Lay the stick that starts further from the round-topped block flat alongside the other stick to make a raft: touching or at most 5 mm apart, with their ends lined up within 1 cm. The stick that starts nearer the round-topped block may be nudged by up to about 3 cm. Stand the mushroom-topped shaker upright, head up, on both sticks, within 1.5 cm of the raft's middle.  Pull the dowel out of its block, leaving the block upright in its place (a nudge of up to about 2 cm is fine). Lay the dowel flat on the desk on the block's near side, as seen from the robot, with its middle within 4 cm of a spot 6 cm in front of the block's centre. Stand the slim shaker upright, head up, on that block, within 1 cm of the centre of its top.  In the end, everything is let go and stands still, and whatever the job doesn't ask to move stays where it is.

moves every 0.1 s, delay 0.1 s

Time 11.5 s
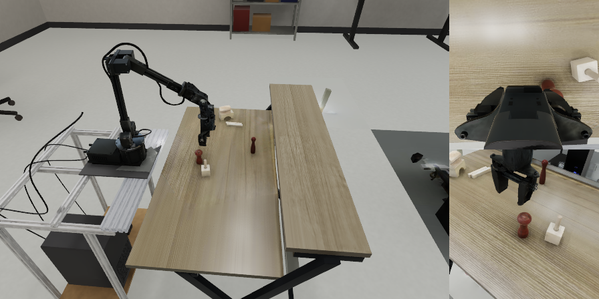C539 R480650449498600501513500599046

R490498482
R492497484
R493498487500502498500
R495498489
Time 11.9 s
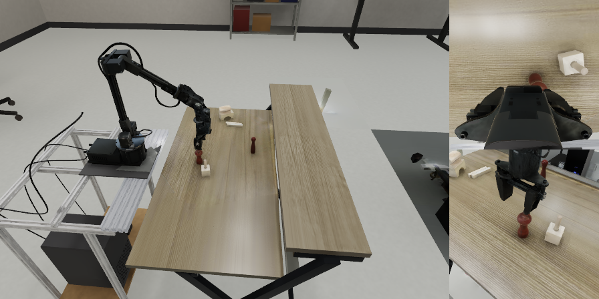C539 R476650444497600501513500599046

R496498490
R497498492
R497501494
R498503495500501500500
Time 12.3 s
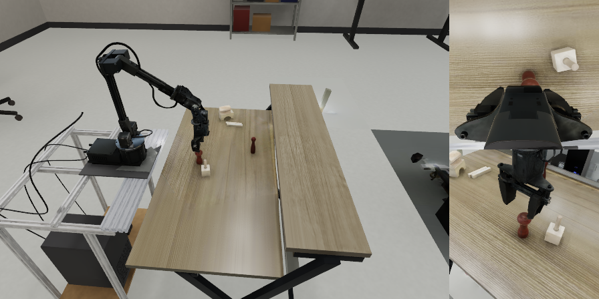C539 R475650442498600501514499599046

R498504496
R498503497
R499501496
R500500497
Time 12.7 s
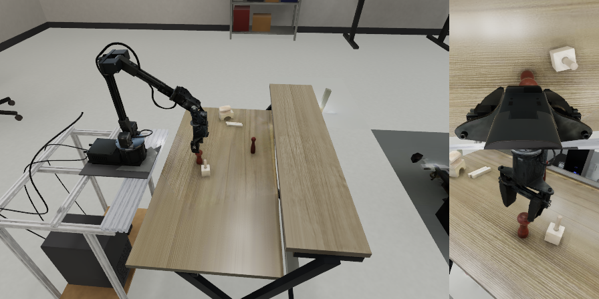C539 R474651441498600501514499599046

R500500498
R499500498
R500500497
R499500498
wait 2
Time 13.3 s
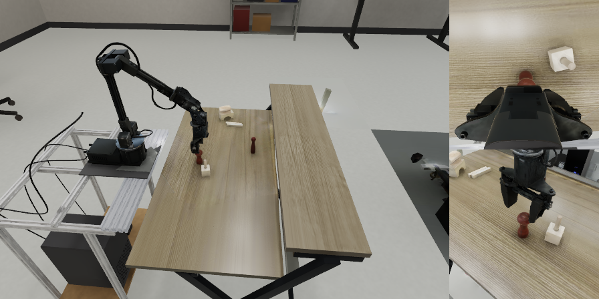C539 R474651441498600501515499599046

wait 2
R500509499
R501518498500501499500
R500521499
R498520500
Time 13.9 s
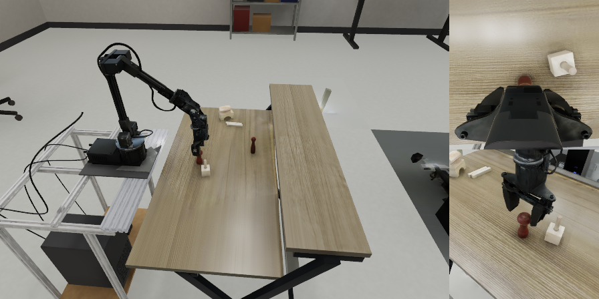C539 R475654440501600500515499599046

R499511501501500502460
R499505500501500502460
R500501500500500501467
R499501500500501501473
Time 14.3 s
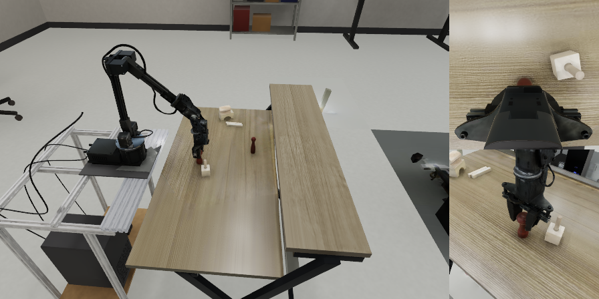C539 R475658440500600501515499599027

R499501500500501501473
R500501500500500501473
R500488501
R502475501500500499490
R503471502
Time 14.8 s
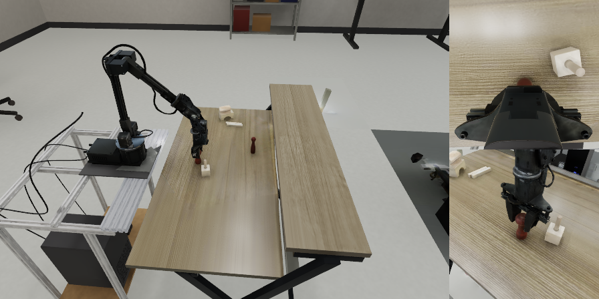C539 R473657440496600501515499599027

R505471502499499496490
R503483501
R503491501
R502494501
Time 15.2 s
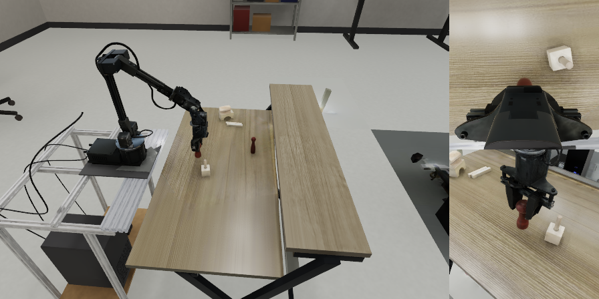C539 R474650440497600502515499599027

R502495501
R502496501
R502495501
R501496500
R501497500
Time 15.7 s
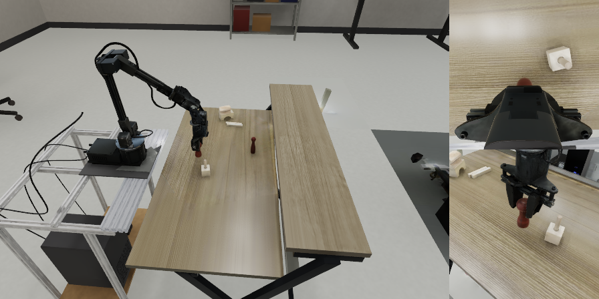C539 R475649440499600501515499599027

hold
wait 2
R505500509
R510501519
R515502529
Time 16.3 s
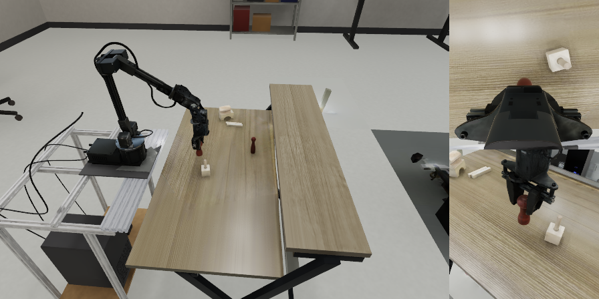C539 R477647442502600501518499598027

R516504535501497502490
R514506533501497503490
R514506533500497503490
R515506535500498502490
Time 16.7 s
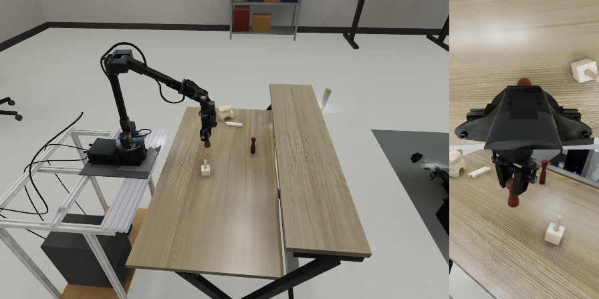C539 R483647454501600501518498598027

R514506533500497502490
R513506533500497503490
R516505535
R514506532
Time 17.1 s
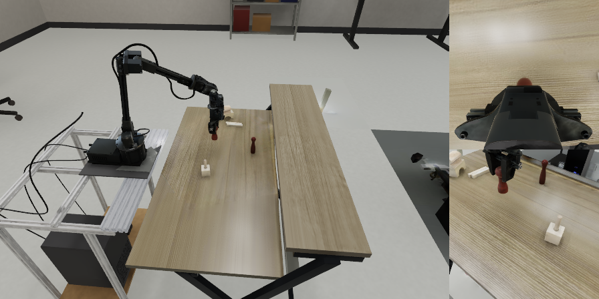C539 R489647464500600502518498598027

R513507533
R515506534
R514506533
R513507533
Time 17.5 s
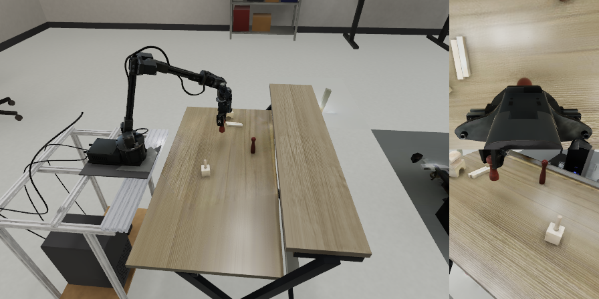C539 R496647476500600502517498599027

R514507534
R513507532
R513510532
R513511530
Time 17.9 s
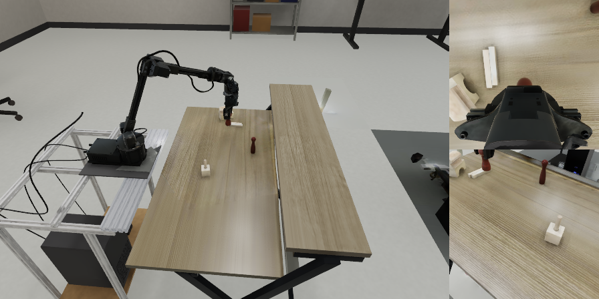C539 R503647489500600502517498599027

R510511527
R506511520
R504513516
R504515513
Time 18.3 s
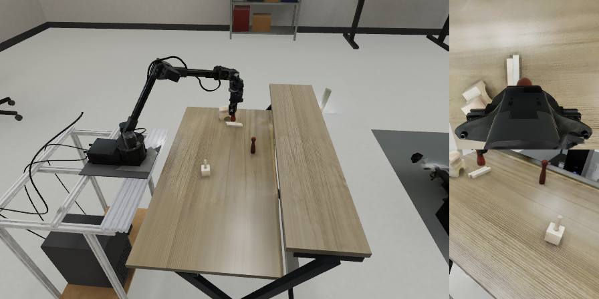C539 R507649497500600502516498599027

R503514511
R502513509
R500510507
R498511504
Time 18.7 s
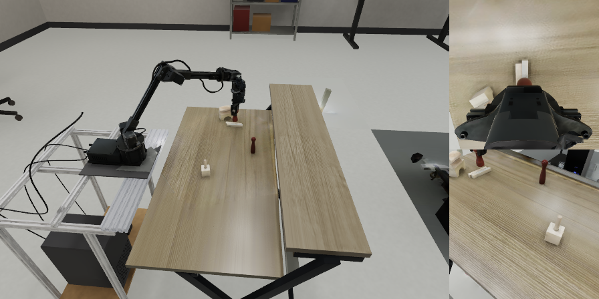C539 R509651499500600502516498599027

R497513502
R498515501
R497515501
R498514501
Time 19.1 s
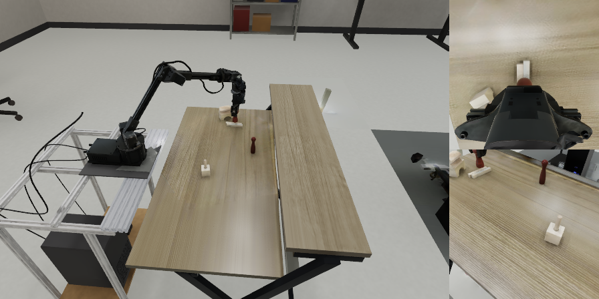C539 R509653500500600502516498599027

R497510500
R497509501
R498508501
R498508500
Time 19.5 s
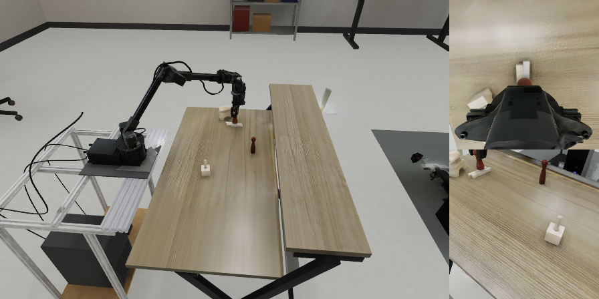C539 R509653500499600502516499599027

R498508501
R498506501
R498503501
R499502500
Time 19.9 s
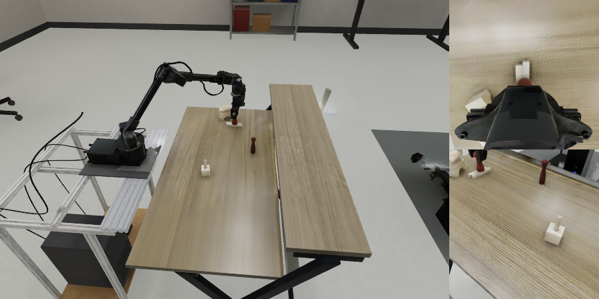C539 R508655500498600501516499599027

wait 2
R500501501500500500514
R500501500500501500514
R499500500500500500512
hold
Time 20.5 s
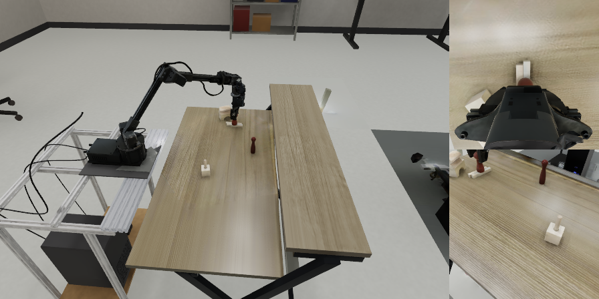C539 R508655500498600501516499599039

hold
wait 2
R500485500
R500469502
R497472492497505496500
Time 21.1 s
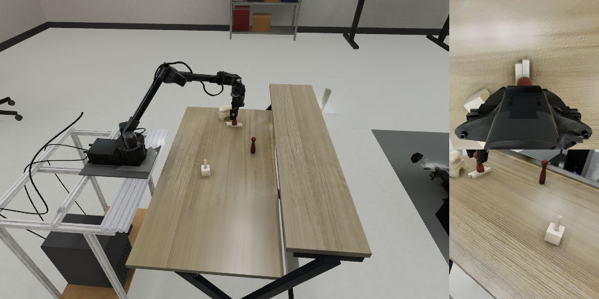C539 R508655500496600500515501599039

R497475483494510490500
R491483474492512490489
R490490471491513490489
R489493469490514491493
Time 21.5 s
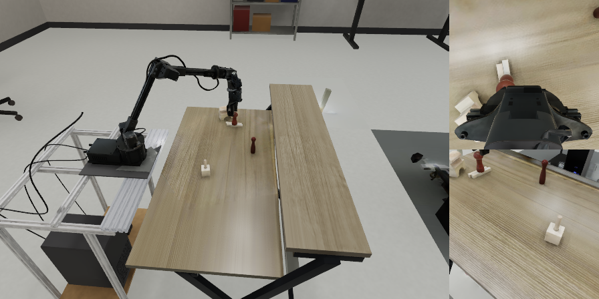C539 R506648492506599489530509595033

R489493468490514491500
R490493467490514490500
R491494466490514490500
R491494465490515490500
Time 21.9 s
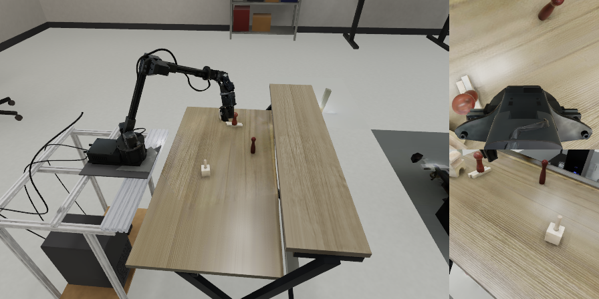C539 R501647478516594468552520583029

R490495465490515490500
R489495466490515491500
R489496466490515491500
R488496465490515491500
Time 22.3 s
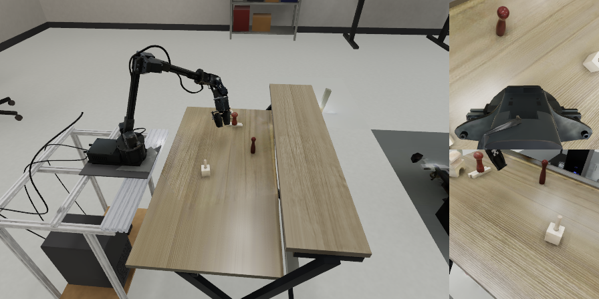C539 R496647467521585451569522568029

R487496464489515492500
R488495464489516491500
R488495464489516491500
R487496464489516492500
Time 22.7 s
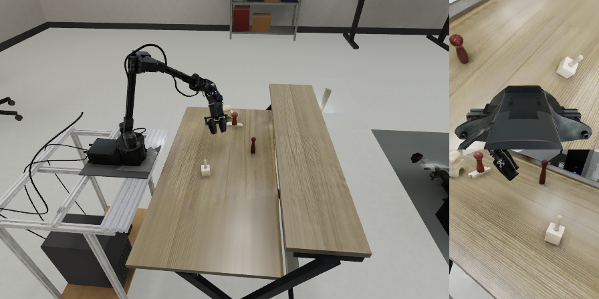C539 R493646456521575437583521552029

R487496464489516491500
R488497464489516491500
R487497464488516492500
R487498464488516492500
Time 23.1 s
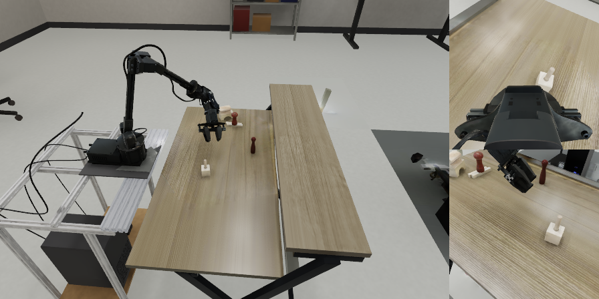C539 R488646441514559421595515529029

R487500466489515492500
R491500476493510496500
R492501480494509497500
R492502481493509496500
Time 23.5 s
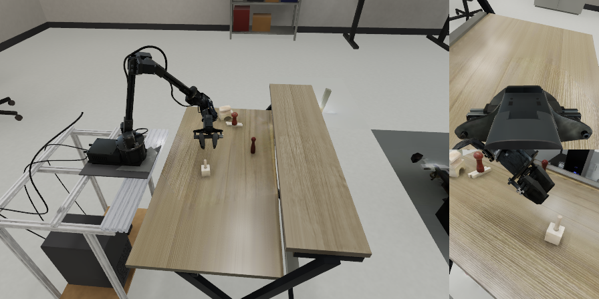C539 R485645433509551414599508515029

R492503481494509497500
R493502483495508498500
R495501487496506499500
R495503489497505499500
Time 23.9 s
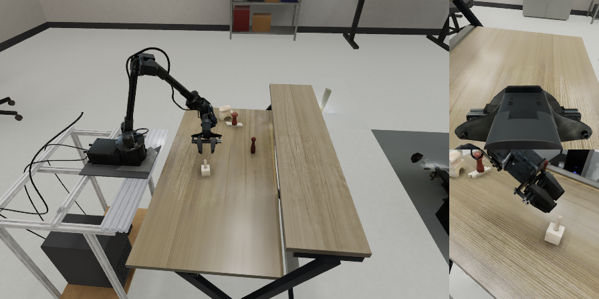C539 R483646428504545411600504506029

R496503490496505499500
R495504490496505499500
R496505490496505499500
R496504491496505499500
